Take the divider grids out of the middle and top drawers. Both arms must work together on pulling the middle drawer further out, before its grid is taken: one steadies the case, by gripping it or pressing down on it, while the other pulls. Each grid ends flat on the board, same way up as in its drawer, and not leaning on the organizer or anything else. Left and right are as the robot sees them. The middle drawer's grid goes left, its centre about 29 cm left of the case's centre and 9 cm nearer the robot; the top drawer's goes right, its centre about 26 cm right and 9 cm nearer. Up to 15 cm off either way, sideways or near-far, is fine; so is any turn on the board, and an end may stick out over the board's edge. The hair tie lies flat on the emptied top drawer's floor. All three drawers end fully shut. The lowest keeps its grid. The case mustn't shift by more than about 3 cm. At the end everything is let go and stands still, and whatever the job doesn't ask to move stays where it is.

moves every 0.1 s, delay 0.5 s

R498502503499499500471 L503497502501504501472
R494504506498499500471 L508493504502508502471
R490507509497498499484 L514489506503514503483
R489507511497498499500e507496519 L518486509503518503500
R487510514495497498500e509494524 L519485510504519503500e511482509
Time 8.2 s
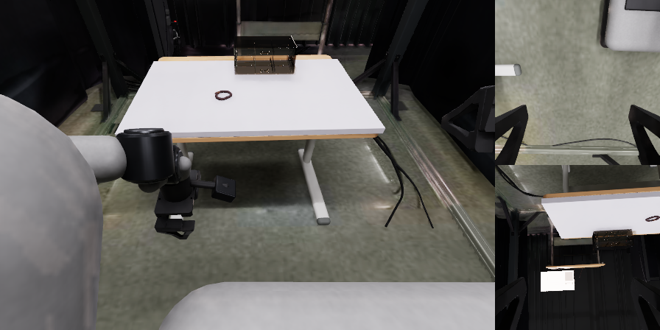C546 R574549312496561579400495499090e612564219 L465616316499600500504500400089e412528262

R485508516496496498500 L518485511504519504500e512480509
R483508517496496498500 L517483513505519504500
R482512518494496498500 L519481515506519504500
R480513518494495497500 L517484510505519504500
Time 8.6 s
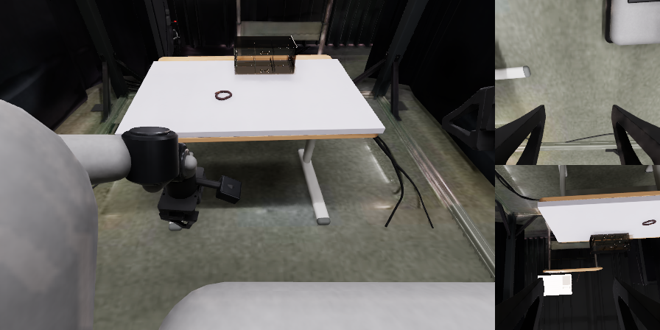C546 R572551315495564577400495497060e613562222 L468613318496600503491502400059e413526264

R481512518494495498500 L517487507503519505500
R483511519494496499500 L516486509504519505500e511484506
R483511519494496498500 L517486510504519505500e512483506
R482511518495495498500 L518484512505519504500
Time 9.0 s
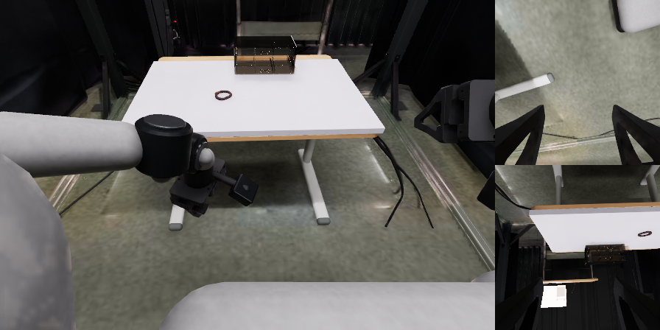C546 R567555321493570571400496493060e617557231 L475608322493599510465507406059e417521267

R482510518495495499500 L518484512505519504500
R483511519494496499500 L516485510504518504500
R482511519494496498500 L516485510504518505500
R482511518494496498500 L517483512505519505500
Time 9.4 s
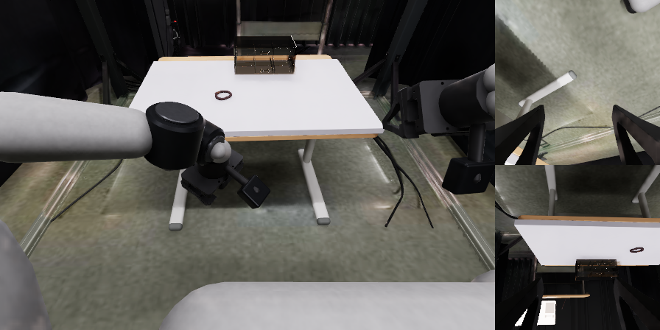C546 R560561329491576564401498488060e619548240 L481603325490598516442508419059e419517269

R482512518494496498500 L518483512505519505500
R482512519495496499500 L517484511505519505500e511487505
R482512518495495499500 L517484511505519504500e511487505
R489507511496497499500 L512488508504511502500
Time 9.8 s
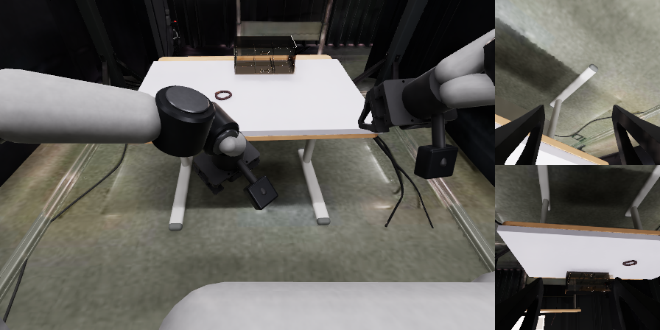C546 R554566336489582557402499482060e618539251 L487598328491597524423508437059e422513271

R490507509496498499500 L512491506503511502500
R489507510496498500500 L513490508503514503500
R489507509497498500500 L513489508503512502500
R492505506498498499500e492486510 L512489507504510501500
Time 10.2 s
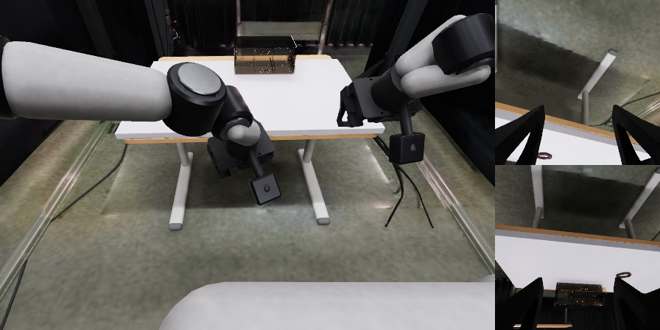C546 R548571344488586550403500477060e615530262 L494592333492594532409506460059e425510273

R494505505e493486508 L511491506503510501500
R494502505499498499500 L510491506503509501500
R492498504 L509491506503507501500
R495501504 L508493504502506501500
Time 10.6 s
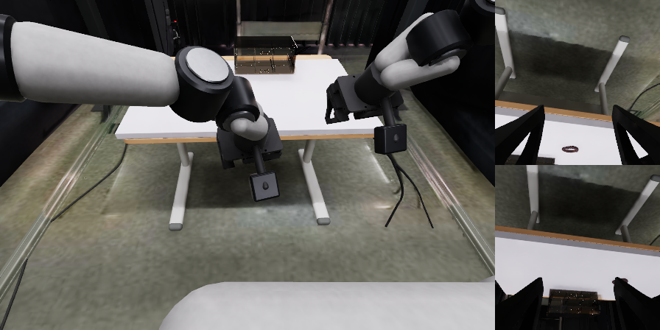C546 R544573348488588545403500474060e611525269 L497590334494593535403503476059e427508274

R496502503499500501500 L508493504502506500500
R496502503 L508493504502506500500
R496502503499499500500 L507493504502505500500
R496502502 L507494504502505500500
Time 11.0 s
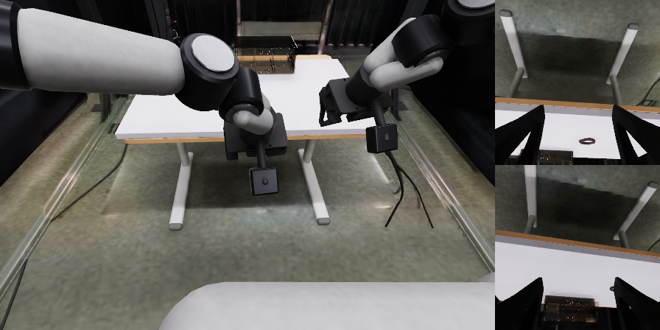C546 R542576350488590542404500473060e608521272 L500587336496592539401501487059e429507275

R497501501 L505495503502504500500
L504496502
L504496501
L504497501
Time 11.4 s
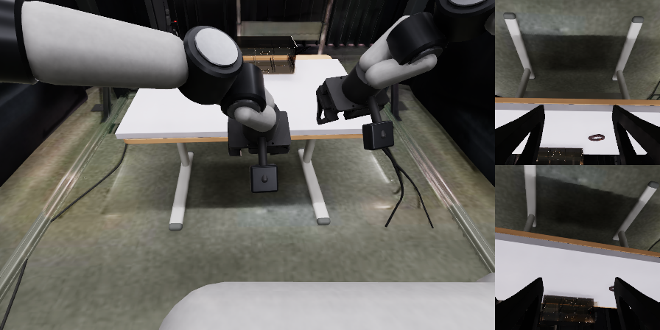C546 R541576352488590542404500472060e607520274 L502586337497592540400500493059e429507276

L504497501
L504497501
L502497501
L501498501
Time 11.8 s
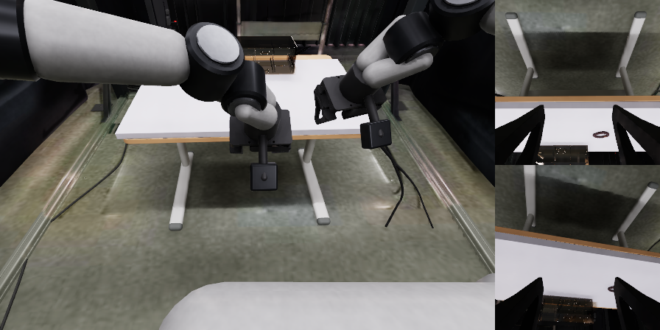C546 R541576352489590541404501472060e606519275 L503585338498591541400500496059e430507276

hold
hold
hold
B505499500
B510499500
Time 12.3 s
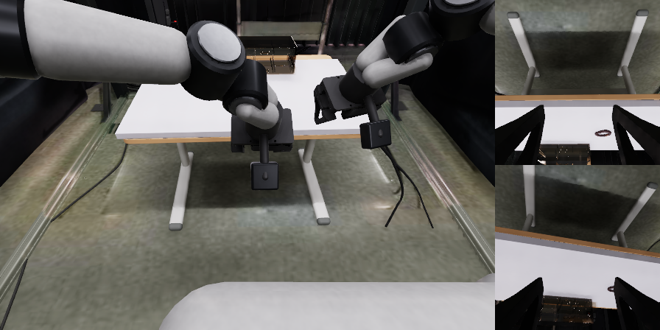C546 R541576352488590541404501471060e606519275 L503585338499591541400500497059e430507276

B515499500
B518499500
B519499500
B519499500
B520498500
B520498500
B520498500
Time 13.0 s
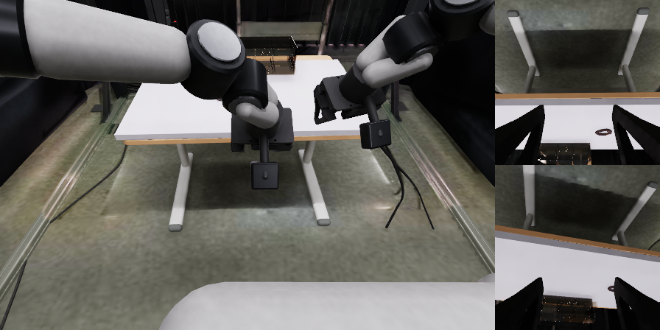C546 R542574358488590541404500471060e608518281 L505583344499591542400500497059e432505281

B520498500
B519498500
B519498500
B519498500
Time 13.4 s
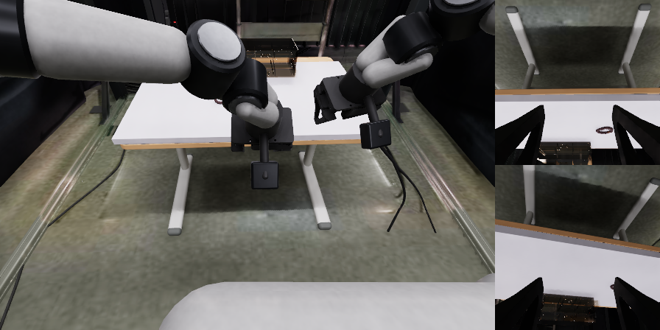C545 R543576358488590541404500472060e608519281 L506584345499591542400500498059e432507283

B519498500
B519499500
B520499500
B520499500
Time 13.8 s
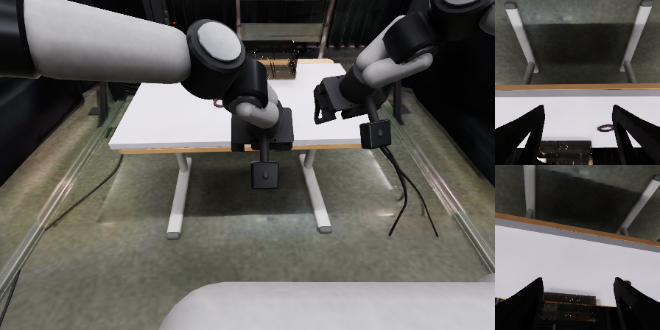C546 R542574357488590541404500472060e606517279 L505583344499591542400500498059e431505282

B520498500
B520498500
B519498500
B519498500
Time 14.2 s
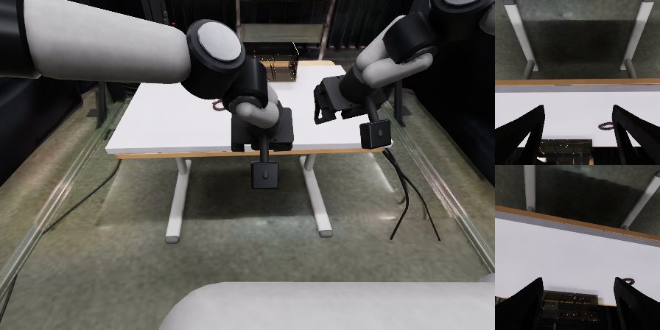C546 R544574356489590541404500472060e608517278 L507583342499591542400500498059e433505281

B519498500
B519498500
B520498500
B520499500
